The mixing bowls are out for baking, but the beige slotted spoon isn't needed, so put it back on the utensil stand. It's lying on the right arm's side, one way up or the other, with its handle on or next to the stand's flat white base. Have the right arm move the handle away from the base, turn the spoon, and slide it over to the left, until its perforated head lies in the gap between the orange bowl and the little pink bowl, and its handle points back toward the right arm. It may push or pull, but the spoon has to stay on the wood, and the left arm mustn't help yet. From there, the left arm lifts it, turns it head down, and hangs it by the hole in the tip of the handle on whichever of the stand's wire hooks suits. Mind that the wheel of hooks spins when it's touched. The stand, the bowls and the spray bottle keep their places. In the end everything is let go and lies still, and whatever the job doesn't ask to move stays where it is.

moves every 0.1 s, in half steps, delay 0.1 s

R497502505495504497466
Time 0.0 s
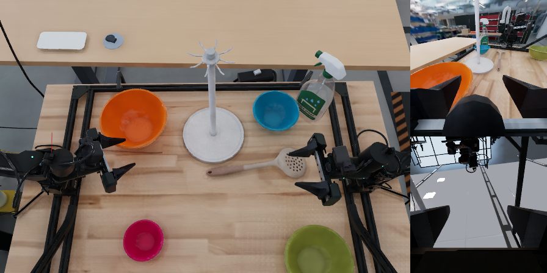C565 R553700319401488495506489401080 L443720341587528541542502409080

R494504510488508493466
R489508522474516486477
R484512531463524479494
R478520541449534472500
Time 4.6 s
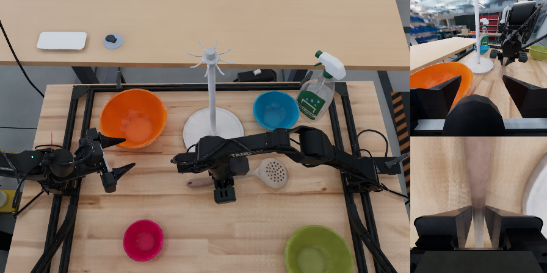C565 R514753329522598503490499600016 L443720341587528541542502409080

R502500499500500500484
hold
hold
hold
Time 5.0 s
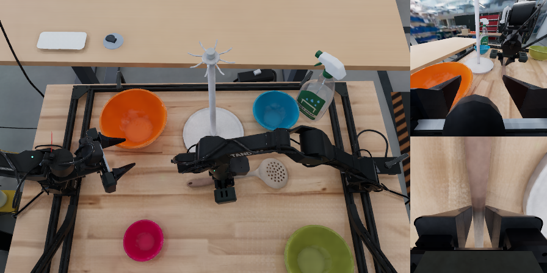C565 R514753329522598503490499600016 L443720341587528541542502409080

hold
R496498493499496502490
R496496486499490504490
R492496469499478504490
R488496456499468504490
R485498438499456504490
R485500429501448504490
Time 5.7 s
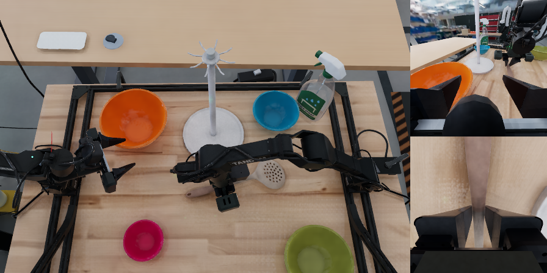C565 R512752320518598505470500595016 L443720341587528541542502409080

R487500427501446502490
R487498427501444502490
R486500431501444502490
R488498433502442501490
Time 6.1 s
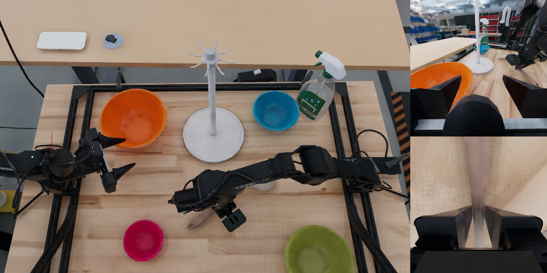C565 R509752306513599511436499577016 L443720341587528541542502409080

R489500437502442499490
R488500441500442500490
R486500448500440500490
R486500454501438502490
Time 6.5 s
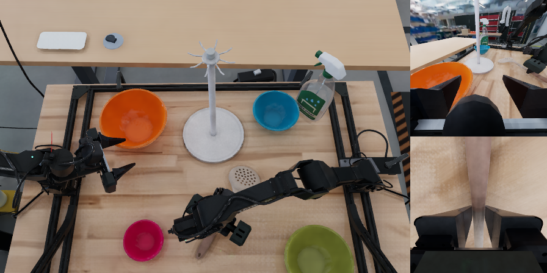C565 R507752294507599515411500545016 L443720341587528541542502409080

R486498464501438502490
R486500473502438501490
R484500486502438501490
R482500495502438499490
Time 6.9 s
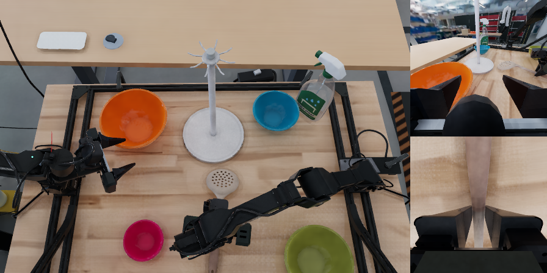C565 R505752288500599517400500503016 L443720341587528541542502409080

R481500507500438500490
R479498520501438502490
R477500529502438501490
R476500535502440501490
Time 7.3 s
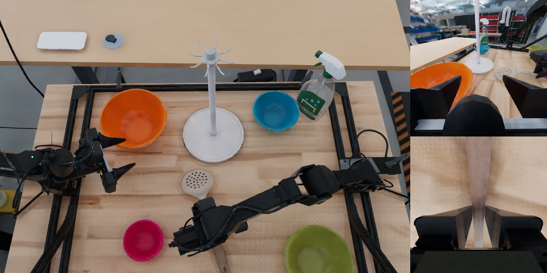C565 R501753291493599515408500461016 L443720341587528541542502409080

R475500544502440501490
R476500548502440499490
R472498551500440500490
R473498553500440500490
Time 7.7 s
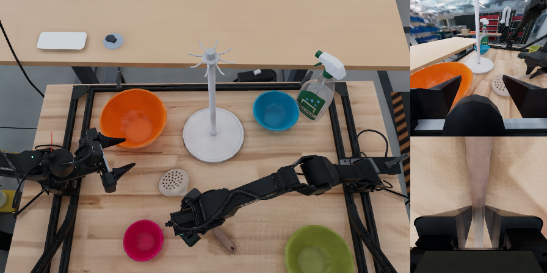C565 R496753299489599511428500430016 L443720341587528541542502409080

R470500558502442501490
R471500560502442501490
R469498560502442499490
R467498561502442499490
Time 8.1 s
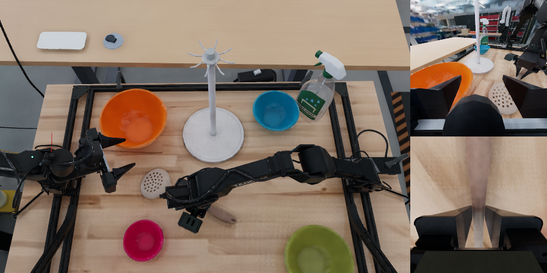C565 R489753312485599505466499406016 L443720341587528541542502409080

R469500554502450501490
R473502547502456501490
R482502532500470500490
R487500520500482500490
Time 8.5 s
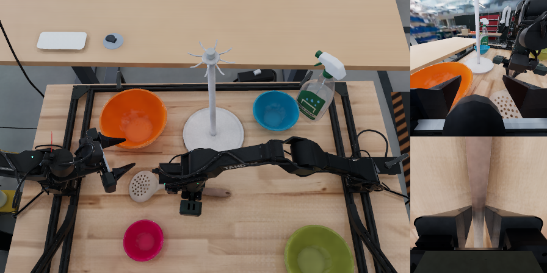C565 R484753321484599500497500400016 L443720341587528541542502409080

R494502508500494500518
R497502503500498500518
R501502502500500500516
hold
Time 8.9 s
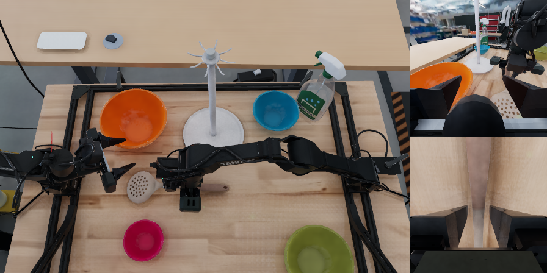C565 R483753322484599499499499400032 L443720341587528541542502409080

hold
hold
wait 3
R502492499
R504482499
